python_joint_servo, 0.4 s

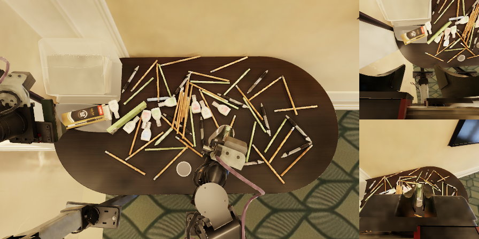R joints 30 48 48 -5 48 0, 299 -200 319, 95 -30 -6, -29 -95 7, 12. L joints 11 86 111 -88 6 9, 276 275 303, 47 -1 -88, 1 -100 2, 87. Camera 195 -85 822, 24 2 -97, 8 -100 0
right.servo_j([0.531, 0.845, 0.842, -0.092, 0.831, 0.000])
right.gripper.move(0.012)
left.servo_j([0.200, 1.502, 1.937, -1.529, 0.101, 0.160])
left.gripper.move(0.087)

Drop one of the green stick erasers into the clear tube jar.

right.servo_j([0.524, 0.870, 0.794, 0.008, 0.854, -0.004])
right.gripper.move(0.000)
